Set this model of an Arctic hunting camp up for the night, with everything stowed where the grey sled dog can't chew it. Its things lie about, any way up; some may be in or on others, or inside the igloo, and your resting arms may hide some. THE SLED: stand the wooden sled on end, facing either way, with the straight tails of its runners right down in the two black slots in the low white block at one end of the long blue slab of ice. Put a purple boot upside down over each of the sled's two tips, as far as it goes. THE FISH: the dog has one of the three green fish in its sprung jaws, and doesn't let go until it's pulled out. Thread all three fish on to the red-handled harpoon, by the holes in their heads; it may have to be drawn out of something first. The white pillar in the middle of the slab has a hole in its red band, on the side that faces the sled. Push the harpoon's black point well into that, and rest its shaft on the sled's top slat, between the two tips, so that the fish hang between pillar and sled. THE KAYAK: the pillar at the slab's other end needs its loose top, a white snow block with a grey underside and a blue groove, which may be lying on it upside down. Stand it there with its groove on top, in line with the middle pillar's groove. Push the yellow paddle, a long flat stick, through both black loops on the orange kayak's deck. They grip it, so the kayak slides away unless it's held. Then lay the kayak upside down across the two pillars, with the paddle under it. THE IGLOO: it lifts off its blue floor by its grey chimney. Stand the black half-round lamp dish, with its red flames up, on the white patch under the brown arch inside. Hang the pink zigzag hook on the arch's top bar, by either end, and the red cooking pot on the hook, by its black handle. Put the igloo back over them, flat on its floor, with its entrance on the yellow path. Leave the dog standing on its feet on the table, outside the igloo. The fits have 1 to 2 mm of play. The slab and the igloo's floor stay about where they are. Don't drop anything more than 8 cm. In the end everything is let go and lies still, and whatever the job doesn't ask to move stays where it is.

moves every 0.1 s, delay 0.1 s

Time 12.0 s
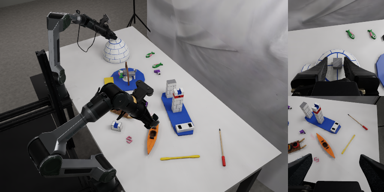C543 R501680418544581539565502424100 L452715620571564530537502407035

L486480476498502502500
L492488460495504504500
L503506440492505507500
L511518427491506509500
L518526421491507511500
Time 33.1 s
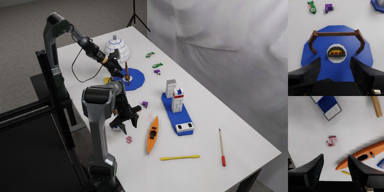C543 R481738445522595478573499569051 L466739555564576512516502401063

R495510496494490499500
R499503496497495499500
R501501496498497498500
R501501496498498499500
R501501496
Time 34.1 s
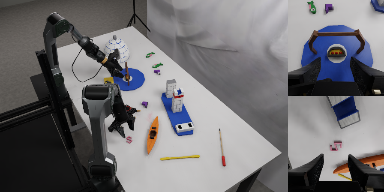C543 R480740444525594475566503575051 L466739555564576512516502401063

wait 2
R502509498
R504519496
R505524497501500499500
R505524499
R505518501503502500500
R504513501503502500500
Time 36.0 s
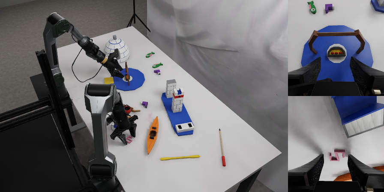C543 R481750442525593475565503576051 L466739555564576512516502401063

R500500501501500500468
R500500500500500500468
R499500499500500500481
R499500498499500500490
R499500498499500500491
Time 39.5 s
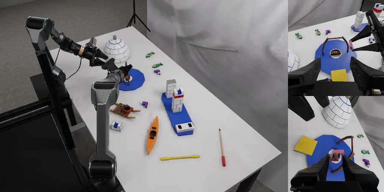C543 R466728546501548588584452525029 L446717554587549503504500400063

R514489533520500504490
R513486518513500502490
R509482511510500500490
R509481507508501500490
R509480507507501500490
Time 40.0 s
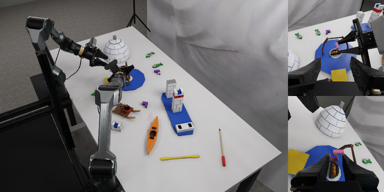C543 R467731553499537593586453520029 L446717554587549503504500400063

R510480506506501499490
R510481506506501500490
R509482505506501499490
R508485504505501499490
R506488503504500500490
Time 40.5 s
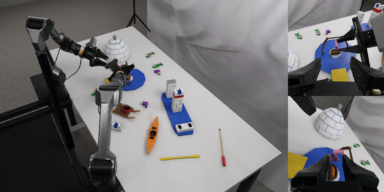C543 R468728554499534594586452518029 L446717554587549503504500400063

R505493502
R503496501
R501498500
hold
R495504499
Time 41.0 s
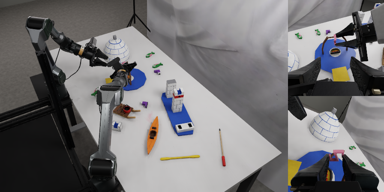C543 R471725555500530595586451515029 L446717554587549503504500400063

R493505498
R493505498
R493505499
R494504499
R495504499
R496504499
R497503499
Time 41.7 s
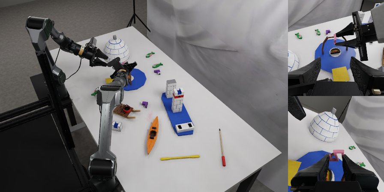C543 R470725555500530595586452516029 L446717554587549503504500400063

R499502499
hold
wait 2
R506500500499497499490
R512499499499494499490
R511498500500495499490
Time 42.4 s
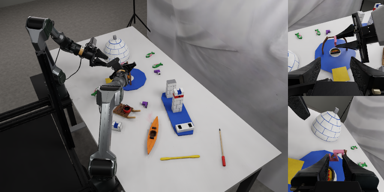C543 R469726555496532595585452520029 L446717554587549503504500400063

R512497501
R512496501
R512496502
R512496502
R512496502
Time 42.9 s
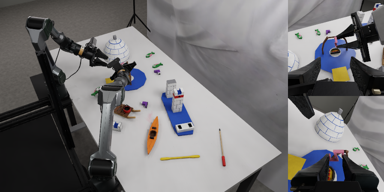C543 R470726555493532594584451523029 L446717554587549503504500400063

R511497501
R506500501
R501501501
R495501501
R493500501
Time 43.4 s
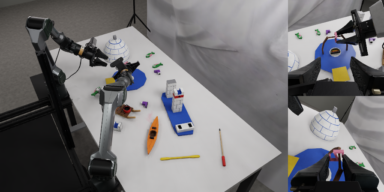C543 R474726555495532595585451521029 L446717554587549503504500400063

R494499501
R494499501
R496499500
R497500500
R498500500
hold
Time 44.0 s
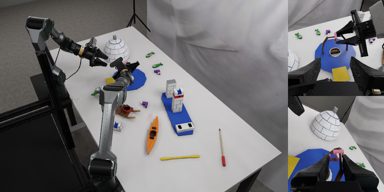C543 R473725555495532595585451521029 L446717554587549503504500400063

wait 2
R501501500
R502502501
R503504501
R504504501
R505506501
R505506501
R506507501500499498490
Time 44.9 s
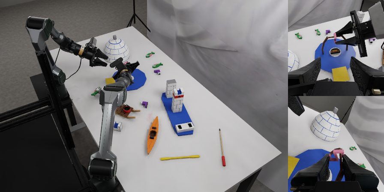C543 R473726556494531595584450521029 L446717554587549503504500400063

R506507501501500495490
R506507501502500491490
R505507501502501488490
R505506500502501489490
R505506500502502489490
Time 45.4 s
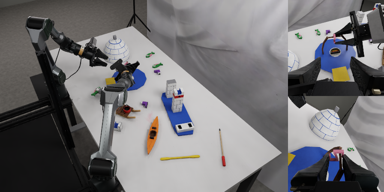C543 R475728556497529596577440520029 L446717554587549503504500400063

R503505499502501489490
R502505499502501489490
R502505499501501493490
R501505499501501497490
R501504499
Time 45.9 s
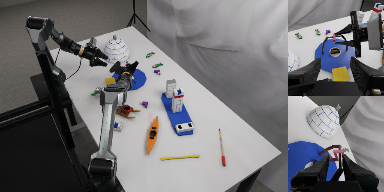C543 R476728557501526597569430518029 L446717554587549503504500400063

R501504498
R501504498
R501504498
R501502499
hold
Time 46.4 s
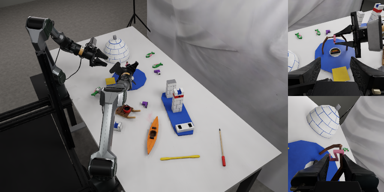C543 R476729556501525597569430518029 L446717554587549503504500400063

hold
R502502500499500500514
R502502500499500500514
R502502500499500500510
hold
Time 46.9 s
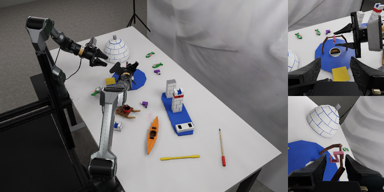C543 R476729556501525597569430518041 L446717554587549503504500400063

R500495488
R500489476
R500481467
R500474464
R503473463501501499500
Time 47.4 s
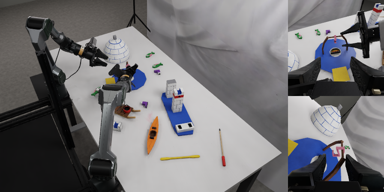C543 R475727546500528596570431520041 L446717554587549503504500400063

R507472464500502499500
R524484466491507497500
R540496469481512495500
R547510463469513496507
R547519455460513499507
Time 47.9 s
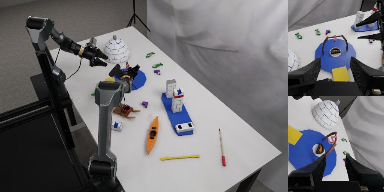C543 R483723532510544589568432526044 L446717554587549503504500400063

R535518444459509504510
R523513437461505506507
R504507432464497511505
R490503430465493515500
R475504430468487519500
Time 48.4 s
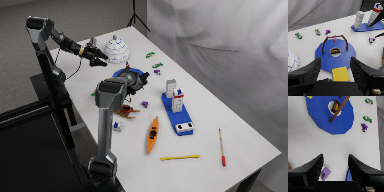C543 R490730504504588547575466557053 L446717554587549503504500400063

R465505431470484522500
R465513443478485521500
R468521453483487519500
R481515472491492512500
R491507485495496507500
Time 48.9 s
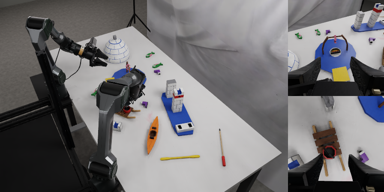C543 R479734486477594524569499573053 L446717554587549503504500400063

R497503493498498503500
R499502495498499502500
R499502495
R500502495
R500502496
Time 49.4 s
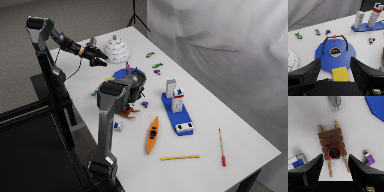C543 R478735485475594523568500573053 L446717554587549503504500400063

R500501497
R499501498
hold
hold
hold
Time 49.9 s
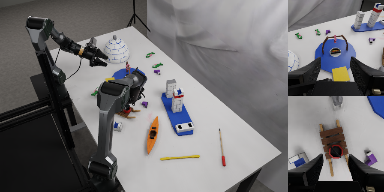C543 R478735484475594522568501574053 L446717554587549503504500400063

R498510502
R496519505
R495524506
R495524507
R496517507
R497512507
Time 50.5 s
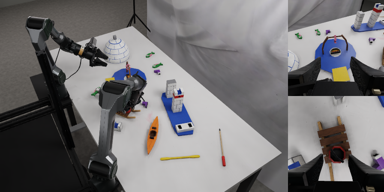C543 R477743485473594520568504573053 L446717554587549503504500400063

R498506505
R498503504
R498501503
R499500503
R499500503
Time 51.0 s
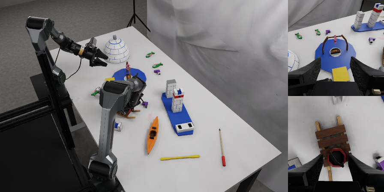C543 R477745485474594521568503573053 L446717554587549503504500400063

R499500502
hold
hold
hold
hold
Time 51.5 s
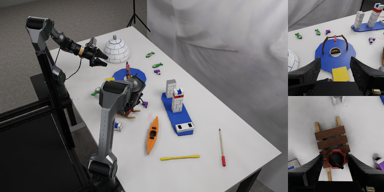C543 R476745486474594521568502573053 L446717554587549503504500400063

R500500500500500500471
R500500500500500500471
R500500500500500500483
R500500500500500500490
R500500500500500500490
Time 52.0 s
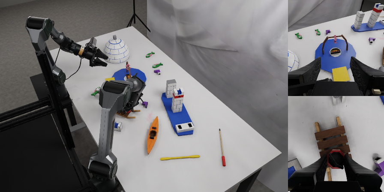C543 R476745486474594521568502574035 L446717554587549503504500400063

R500500500500500500490
R498488499
R496475498500499500490
R481470493500491500490
R467467488500483499490
R452481482500475498490
R444498475500470498490
R448515471500471498490
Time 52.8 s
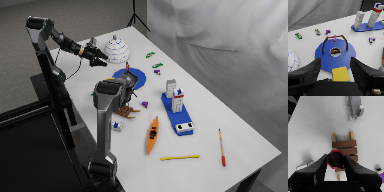C543 R462738481470594515549502587035 L446717554587549503504500400063

R457524472500474499490
R472525483502482499490
R484524491502489499490
R494520497501495499490
R498516499
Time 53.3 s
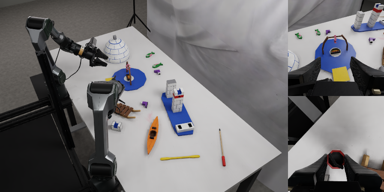C543 R450748473469595507525501597035 L446717554587549503504500400063

R500509500
R500504500
hold
hold
hold
R500501499500500501515 L509503485500506501500
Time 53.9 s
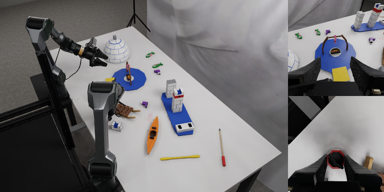C543 R450750473469595507525501597035 L446717554587549503504500400063

R500501499500500501515 L517505471500512502500
R500501499500501500510 L525508450501521503500
L528512437501525504500
R504488499 L524515428501528504493
R508475497 L519516425501529505493
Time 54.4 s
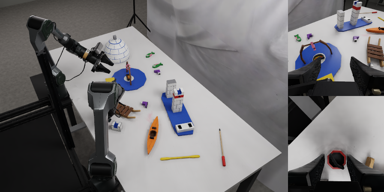C543 R450750473468595507525501597047 L455719533583552478474501404060

R512466491 L511519424502529505500
R517460487500501500500 L505521424503528505500
R523461472500504500500 L496526425504528504500
R527463457500506499500 L490529426504528504500
R527469443499507499500 L481534431505527504500
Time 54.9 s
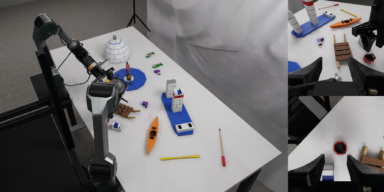C543 R456736466468594509529501596047 L457727500563557447435501424057

R524473436499507499500 L476537435506527505500
R518480441499506499500 L473536448506523504500
R513485448499505499500 L473533459506519504500
R507491468 L482522478505511502500
R504495484 L491512491503505501500
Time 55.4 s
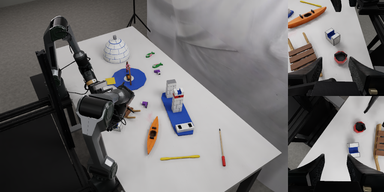C543 R463729444469594511539502592047 L447739479540563433414501449057

R503497494 L497506499
R502497496 L499504500
R502497496 L498504500
R502497496 L498504500
R502498497 L498503501
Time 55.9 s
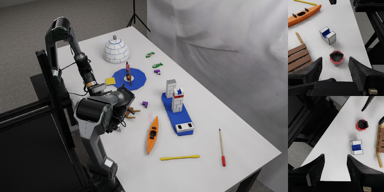C543 R463728443469595511539502592047 L446740479540563433414501450057

R501499498 L499502500
L499501500
hold
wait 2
L503508495
L506516490
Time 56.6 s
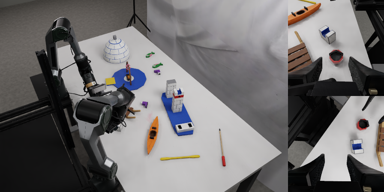C543 R463728443470595511539502592047 L446743478538564434413500450057

L509518487
L513516487
L514509489498499497500
L514505491498499496500
L511500494498500496500
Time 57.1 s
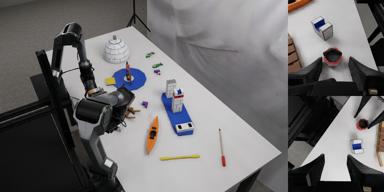C543 R463728443470595511539502592047 L447750474537566435414499450057

L510496496498500496500
L508495498498500497500
L508496498498500497500
L508496498498500497500
L508495498499500497500
L506496499
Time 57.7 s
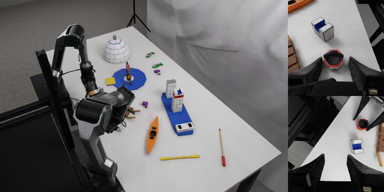C543 R463728443470595511539502592048 L448750474538565434414500450057

L504497499
L503497499
L502497499
L501498499
hold
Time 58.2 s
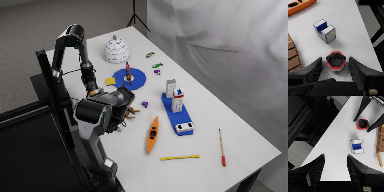C543 R463728443470595511539502592048 L449750473539564434414501450057

hold
hold
hold
L500500500500500500468
L500500500500500500468
L500500500500500500483
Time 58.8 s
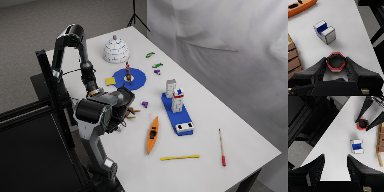C543 R463728443470595511539502592048 L449749473539564434414501450036

L500500500500500500490
L500500500500500500490
L500500500500500500490
L501487502499499501490
L501473504499498501490
R506497515500502499500 L505463517495491504490
R511494530499504497500 L508460530492484507490
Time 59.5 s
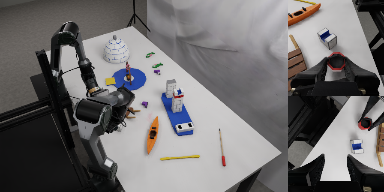C543 R464727443470595511538501592048 L451741474542561433415501447036

R519491553498508495500 L512462547488475511490
R522490566497512493500 L512464557486470513490
R523493574498515492500 L515474564484467514490
R522495577499517492500 L518481566482466514490
R519498578500520491500 L521491569481467513490
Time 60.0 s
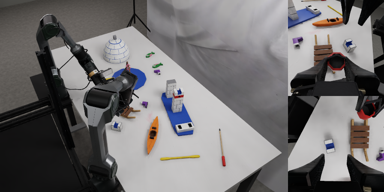C543 R473723470481597514552497585048 L458727497560556443445477420035

R517500579502522490500 L524497573481467511490
R513502580505526490500 L522506575480468509490
R511502580507528490500 L520513575480469508490
R506501582512532491500 L516517577479469506490
R503499582516534492500 L512519578479469505490
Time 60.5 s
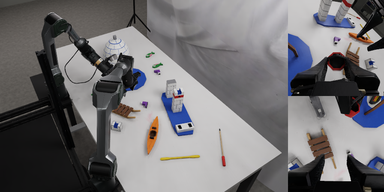C543 R479724503502597524577483562048 L468728528576552461488451413035

R501495577520535494500 L506519571481472503490
R501490572524535496500 L502518564483476502490
R524481538521528499500 L507514545488484502490
R545472508516522501500 L513510529492490501490
R560468482511515501500 L510506514495495501490
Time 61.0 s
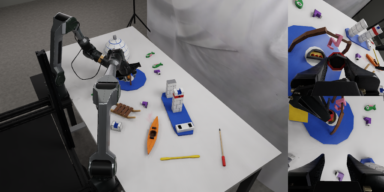C543 R483722523522589540593469520048 L471734552584548476515435425035

R566463469509514501500 L505505506497497501490
R556466469508511500500 L501505501
R543472472508508500500 L500505500
R522482485506504501500 L499505500
R508490497505501501500 L499506500
